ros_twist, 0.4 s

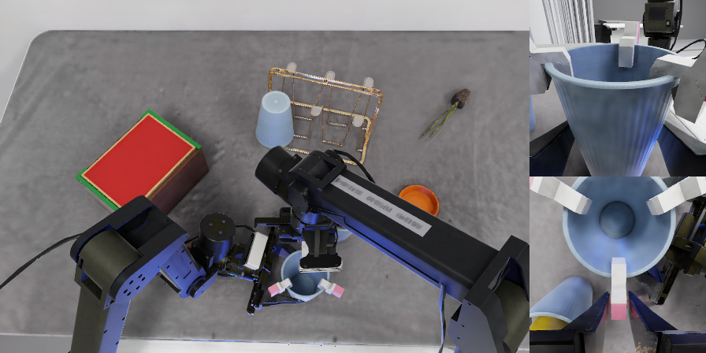R 252 -52 115, 0 0 -100, 0 100 0, 16. L 186 -51 47, -25 -96 -14, -97 25 1, 72. Camera 1 -6 864, 44 3 -90, 2 -100 -3

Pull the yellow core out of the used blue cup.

right_twist: {linear: {x: -0.001, y: 0.000, z: 0.032}, angular: {x: 0.01, y: -0.01, z: 0.00}}
right_gripper: {position: 0.034}
left_twist: {linear: {x: 0.001, y: -0.001, z: 0.003}, angular: {x: -0.02, y: -0.04, z: 0.00}}
left_gripper: {position: 0.090}
